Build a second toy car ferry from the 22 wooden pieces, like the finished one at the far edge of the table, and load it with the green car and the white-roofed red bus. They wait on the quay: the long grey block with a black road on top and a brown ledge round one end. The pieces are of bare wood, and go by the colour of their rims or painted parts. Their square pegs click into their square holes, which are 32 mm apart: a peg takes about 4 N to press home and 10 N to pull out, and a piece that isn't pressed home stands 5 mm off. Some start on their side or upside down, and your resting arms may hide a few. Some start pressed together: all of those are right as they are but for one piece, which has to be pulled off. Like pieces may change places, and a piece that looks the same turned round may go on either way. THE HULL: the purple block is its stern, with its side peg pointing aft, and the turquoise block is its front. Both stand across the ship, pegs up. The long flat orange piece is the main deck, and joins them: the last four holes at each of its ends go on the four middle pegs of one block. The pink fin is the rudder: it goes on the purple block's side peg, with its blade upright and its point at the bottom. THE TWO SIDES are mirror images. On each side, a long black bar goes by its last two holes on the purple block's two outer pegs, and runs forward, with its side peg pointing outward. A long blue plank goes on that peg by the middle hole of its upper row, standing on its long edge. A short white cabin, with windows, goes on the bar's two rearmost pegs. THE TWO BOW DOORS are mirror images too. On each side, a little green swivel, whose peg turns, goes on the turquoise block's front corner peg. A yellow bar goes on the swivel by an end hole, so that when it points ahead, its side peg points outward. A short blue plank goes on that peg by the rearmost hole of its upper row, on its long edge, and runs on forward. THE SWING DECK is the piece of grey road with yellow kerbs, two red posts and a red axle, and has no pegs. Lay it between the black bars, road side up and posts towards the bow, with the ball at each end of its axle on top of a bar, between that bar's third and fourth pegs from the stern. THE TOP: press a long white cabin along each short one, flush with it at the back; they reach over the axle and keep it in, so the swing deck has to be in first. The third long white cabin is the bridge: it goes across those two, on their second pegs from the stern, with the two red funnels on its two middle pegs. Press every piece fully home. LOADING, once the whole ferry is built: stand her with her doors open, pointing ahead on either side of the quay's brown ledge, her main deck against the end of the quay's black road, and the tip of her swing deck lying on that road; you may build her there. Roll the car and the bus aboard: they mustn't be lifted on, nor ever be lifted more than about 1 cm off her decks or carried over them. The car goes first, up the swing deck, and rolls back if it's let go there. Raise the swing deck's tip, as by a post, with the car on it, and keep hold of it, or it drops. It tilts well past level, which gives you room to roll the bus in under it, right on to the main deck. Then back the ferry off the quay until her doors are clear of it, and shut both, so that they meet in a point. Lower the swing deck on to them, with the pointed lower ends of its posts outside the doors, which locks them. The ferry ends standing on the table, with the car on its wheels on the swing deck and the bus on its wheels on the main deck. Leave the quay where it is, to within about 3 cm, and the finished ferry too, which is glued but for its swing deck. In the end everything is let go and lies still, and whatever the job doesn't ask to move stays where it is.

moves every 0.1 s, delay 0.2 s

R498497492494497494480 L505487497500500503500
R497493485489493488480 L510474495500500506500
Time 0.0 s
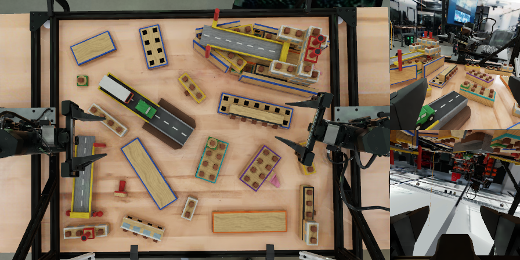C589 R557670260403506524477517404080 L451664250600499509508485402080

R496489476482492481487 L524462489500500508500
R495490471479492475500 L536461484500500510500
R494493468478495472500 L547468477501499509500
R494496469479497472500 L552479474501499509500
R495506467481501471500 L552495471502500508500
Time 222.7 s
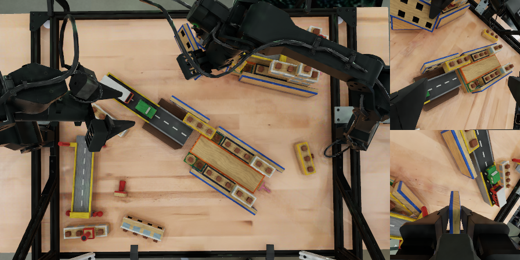C589 R508677289467594487421465449016 L465646262576564502538458418079

R507537479513472481490 L463529479523519496500
R508535481511473482490 L465532482523519496500
R505533489507483489490 L474527487519515496500
R502533496503493495490 L481522491514512497500
R500525500 L491511496507506498500
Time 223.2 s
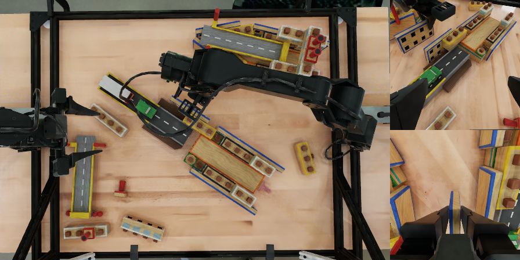C589 R512695279501600500450500413016 L448659251580560500505493400079

R499516500 L498503498502502499500
R500507499
R500503499
hold
hold
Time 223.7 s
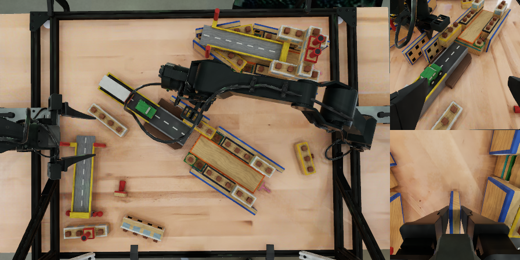C589 R512703279501600500450500413016 L446661250582557500500499400079

hold
hold
R499499500500500501524
R499499500500500501524
R501501500500500500520
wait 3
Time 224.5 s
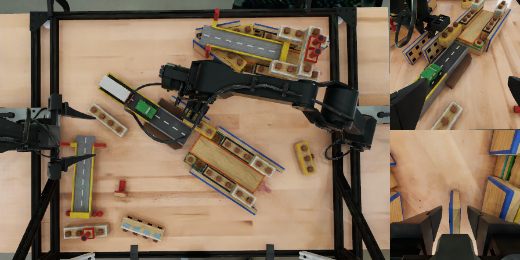C589 R512703279500600500450500413038 L446661250582557500500499400079

hold
R500486500
R500474500
R503464488500493500522
R506462477500487500522
R511465463500479500514 L512494498500502500500
R515470455501474499500 L525486495499504498500
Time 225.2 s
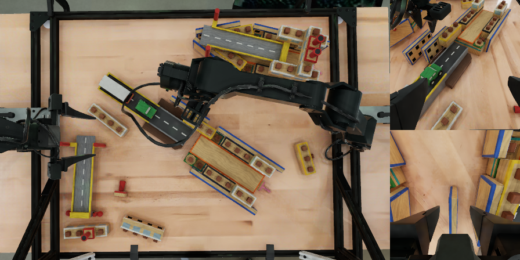C589 R513690275500600500457500410058 L446661250582557500500499400079

R521478449501469499500 L540482493498506497500
R525483448500468499500 L548481492498507496500
R530489450500467500500 L553483493498507496500
R533493452501466500500 L554486494498507496500
R538497454501465500500 L554492496498507496500
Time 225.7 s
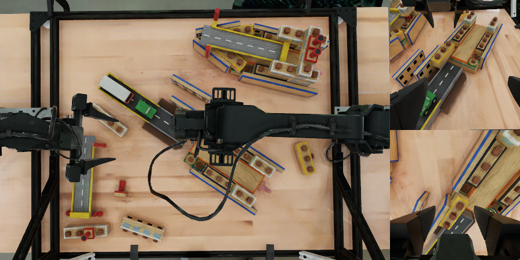C589 R524679251501600500507500400060 L466654248583555490491496400079

R541498456501464500500 L555496496498507495500
R545501461501463500500 L555501498498507495500
R547503465501463500500 L555504499499507495500
R549506471501463500500 L554510501499507495500
R550508474500463500500 L554513502499507495500
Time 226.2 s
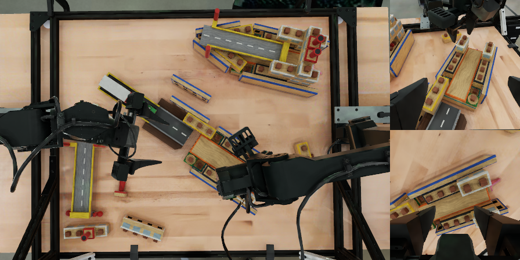C589 R546677231500600500565500424060 L493653247585548479479494402079

R551511480501463499500 L551519503499508495500
R552513484501463500500 L550522504499508495500
R551518490500463500500 L546528505499507495500
R549522493500463500500 L544531506500507495500
R545531499501465500500 L534530505500506496500
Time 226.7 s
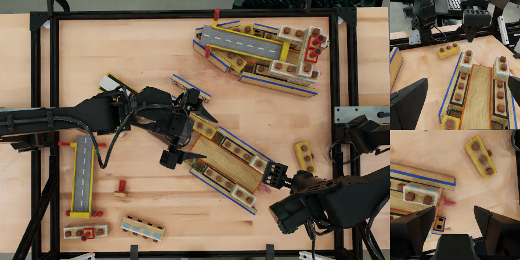C589 R572683222500600500598500478060 L519664249585540467467494406079

R541537501501468500500 L525525505500504496500
R529533503501477500500 L512513503500502498500
R520525503500484500500 L504504500
R509513503500493500500
R503504502
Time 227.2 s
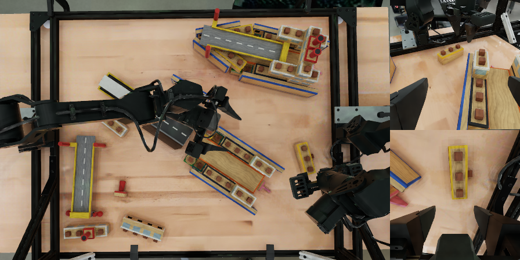C589 R589697223501600501597499526060 L529674251585536462461495408079

hold
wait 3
R500509500
R501519500
R501525499
R500525499
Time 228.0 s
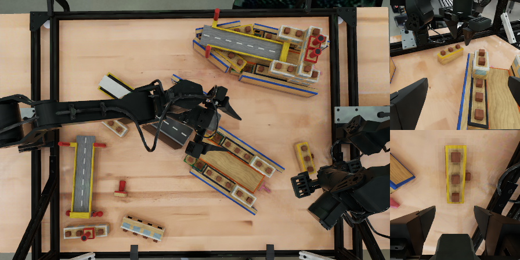C589 R590702223501600500596499528060 L529674251585536462461495408079

R500521500
R501517501
R501509500
R500503500
R500500500500499500460
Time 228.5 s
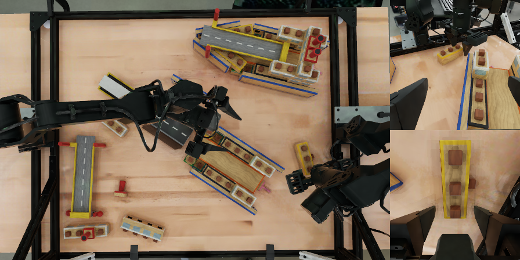C589 R590711223501600500596499528060 L529674251585536462461495408079

R500500500500499500460
R501501500500499500460
R500501500500500500470
R500500501500500500470
R500500500500500500470
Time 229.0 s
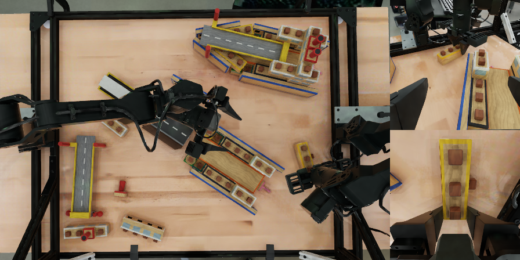C589 R590711223500600500596499528031 L529674251585536462461495408079

hold
hold
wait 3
R500486500 L495488498498498500480
R499471499 L491475496497496500480
R487458492497506503490 L483460495495493500488
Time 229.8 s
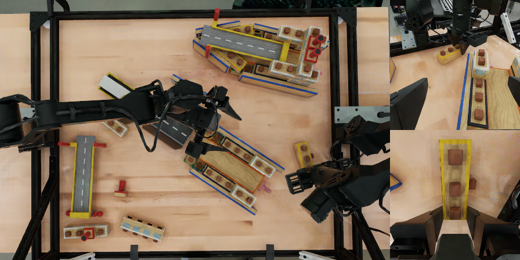C589 R590709223500600500596500528031 L529673251585536462461495408072

R475453485494512506490 L477453494493491500500
R465450481491518509490 L471449493491490500500
R462451482490520509490 L468451494491489500500
R456455483488522510490 L463455495490489499500
R452458483487524510490 L461456496490489498500
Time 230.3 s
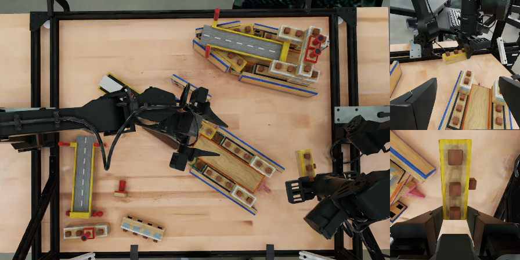C589 R578687216490599491599511506031 L517649247591531471475484404060

R447462486485525511490 L458458497489490498500
R444465487484525511490 L455461498488490498500
R443467491484525511490 L451466499487490498500
R443467493483525511490 L449468501487490497500
R443466497482525511490 L447473503486490496500
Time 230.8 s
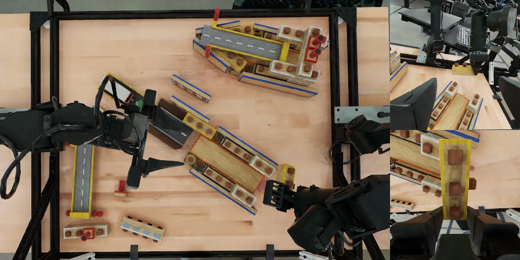C589 R552669208465591477589524461031 L496628245596522483491467406060

R443465501482524511490 L445475506486490495500
R445463506482523511490 L445482507485491496500
R446462508482522511490 L445485509485491495500
R447461511481521511490 L456491508487493496500
R448460515480520512490 L467495507490495497500
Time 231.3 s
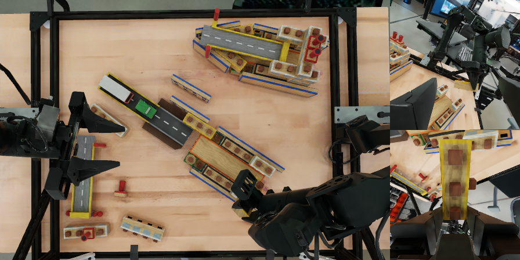C589 R523653209439574472559519421031 L468616247599511495502445416060

R451458519480519513490 L483499504495497499500
R453458522480519513490 L495500502
R456457526480518512490
R458456527480517513490
R462455531479515514490
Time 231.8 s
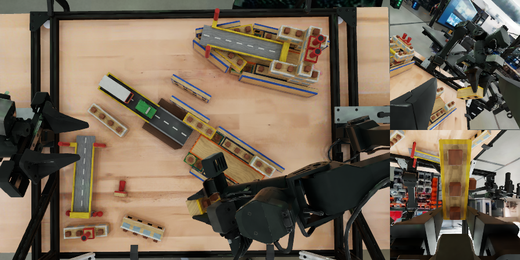C589 R498633217417550475526496404031 L459614249600507500504438422060

R464456532479514515490
R466456538479514516490
R468458540478513517490
R471471546477512519490
R474482550476512521490
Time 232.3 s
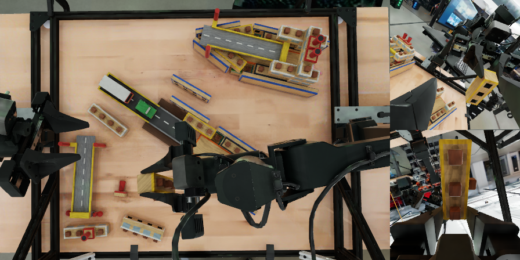C589 R478613234403520487505464407031 L459614249600507500504438422060

R482497541481509517490
R491503531486505513490
R497503515494502506490
R499501505
hold
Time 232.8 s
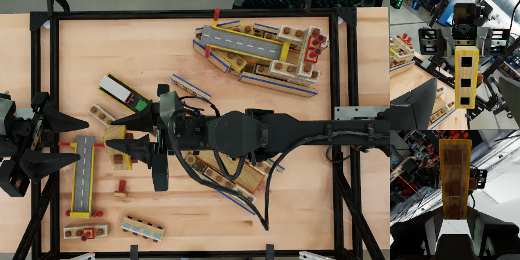C589 R469611253400493500504439421031 L459614249600506500504438422060

R500498499
R501497500
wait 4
L509504499
L518507500
L523506500
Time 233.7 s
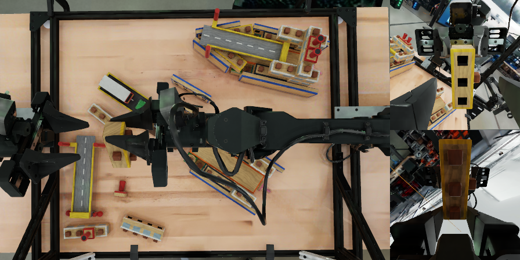C589 R469610252400494500504439421031 L460614249600506500504438422060

L525503499
L522501499
L518501499
L510501499
L503500499
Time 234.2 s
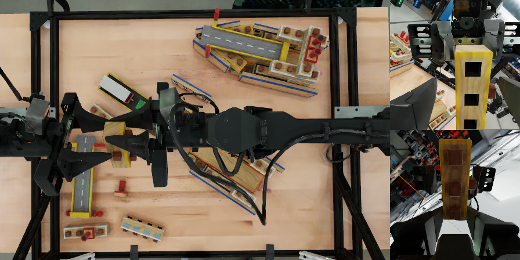C589 R469610252400494500504439421031 L472617249600509500506438422060

L501500500500500500460
L500500500501500499460
L500501500500500500460
R500498498 L500502501500500501460
L501500500500500500469
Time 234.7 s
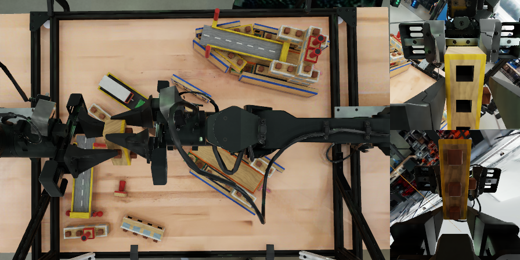C589 R469611252400494500504440420031 L473617248600507500504438422032

L500500500500500500469
L500502500500500500469
hold
hold
hold
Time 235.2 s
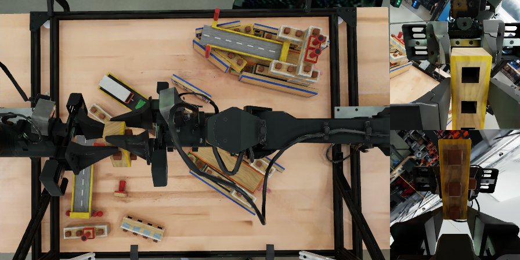C589 R469611252400494500504440420031 L473617249600507500504438422032

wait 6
R500501500500500500517
R500500500500500500517
R500500500500500500516
L499497500
R499503499 L499496500
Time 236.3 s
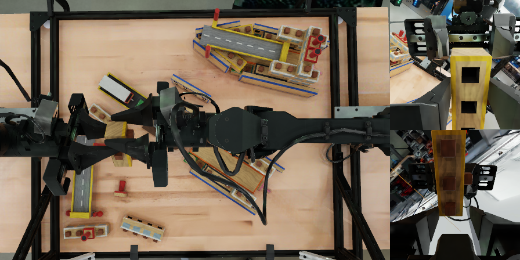C589 R470609252400493500505440420047 L473618249600508500505438422032

R499502500 L500498500
hold
R511502500
R523504499
R526504498491501499513
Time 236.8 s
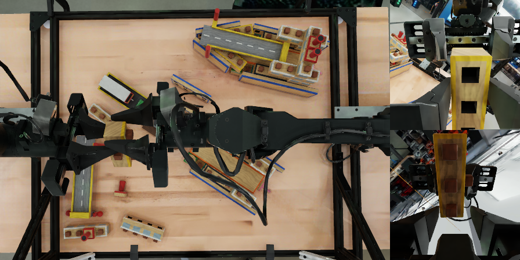C589 R471611252400494500504440420048 L473617249600508500505438422032

R523502496482501499513
R509500494472502499508 L498495503490498501490
R498500494467503499500 L497490505480497501490
R494499494464504499500 L495486507471495500490
R495499494464504500500 L494486508468494500490
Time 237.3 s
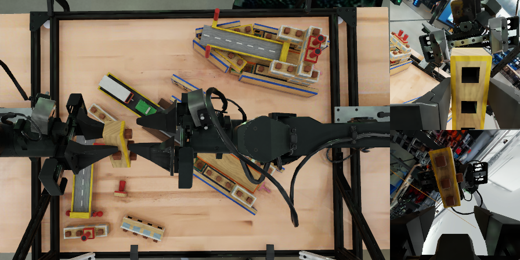C589 R479611250400497505500417445060 L472615249600508501506428431032

R495499493465504501500 L493488508466494500490
R495500493465505501500 L493493508465494500490
R496499492465505502500 L493499508465494499490
R498500491465505503500 L493504508466493498490
R498500493470506503500 L493510507466494498490
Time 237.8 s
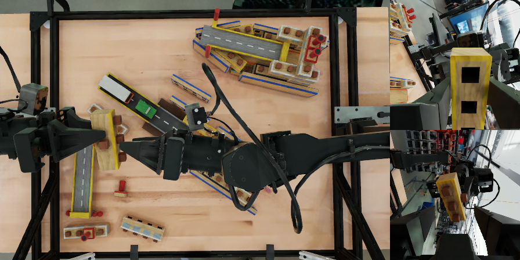C589 R476610246401504515497400503060 L469611253599509508510402482032

R499499494474505503500 L493514509466493497490
R499500497486503502500 L494514507471494497490
R500500500495501501500 L495512505476495498490
L497507503487498499490
L499503501495499499490
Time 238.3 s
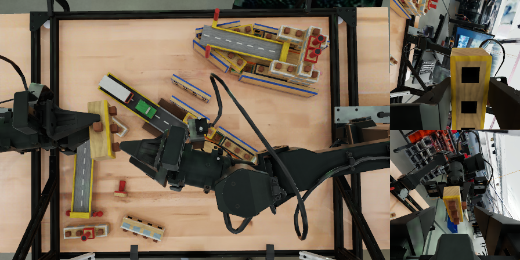C589 R476611243402507521501407537060 L466616257598509515503406534032

hold
hold
hold
hold
hold
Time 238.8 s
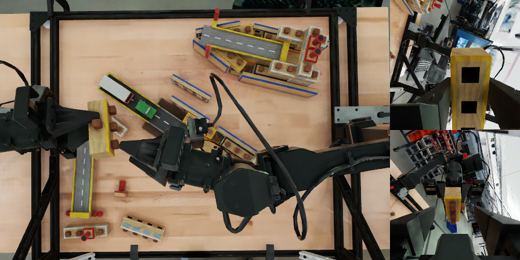C589 R476611244402507521501407537060 L465617257598509516502408539032

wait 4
R492503502
R483505504501499501500
R477506506
R475503506
R479500505
R482502504
R490502502
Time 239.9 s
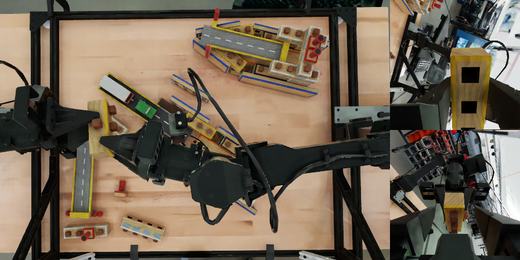C589 R466612246402506520502407537060 L465617257598509516502408539032

R496501500
R499500500500500500460
R499502501500500500460
R499502500500500500460
R500501500500500500470
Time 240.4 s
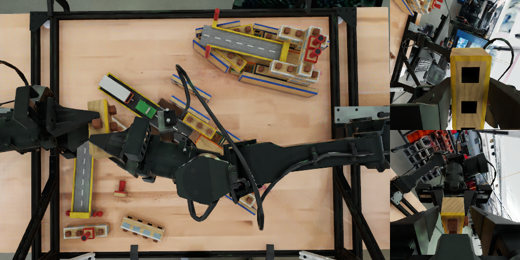C589 R463612246402506520502407537031 L465617257598509516502408539032

R500501500500500500470
R500501500500500500470
hold
hold
hold
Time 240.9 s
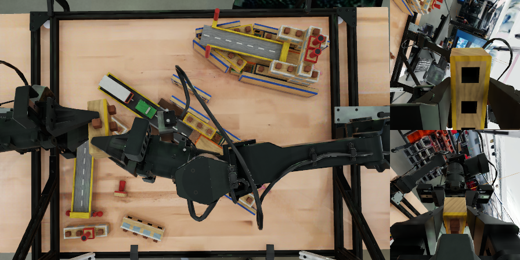C589 R463613246402506520502407537031 L465617257598509516502408539032

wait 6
L500500500500500500517
L500500500500501501517
L500500500500500500515
hold
hold
hold
hold
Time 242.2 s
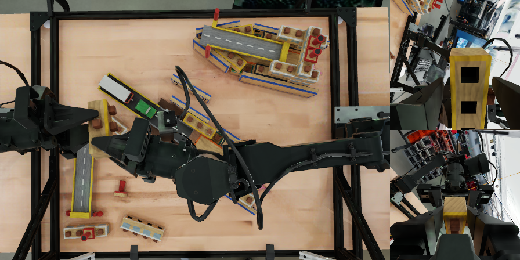C589 R463613246402506520502407537031 L465617257598509516502408539047

L487498498
L474497497
L476509496497503510484
L484521497495504520484
R511494502506499498490 L506533499491505524490
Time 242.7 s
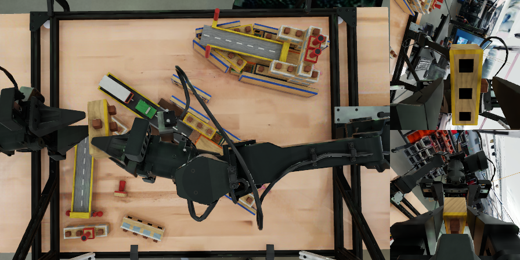C589 R463613246402506520502407537031 L457616256598511515504408540042

R523488504512499495490 L527543503488504526500
R540484507521498492490 L537546509486502523500
R552482508526496491490 L537546512486501520500
R559486507528495490490 L534548516486500517500
R561489508528495490490 L531548518485500515500
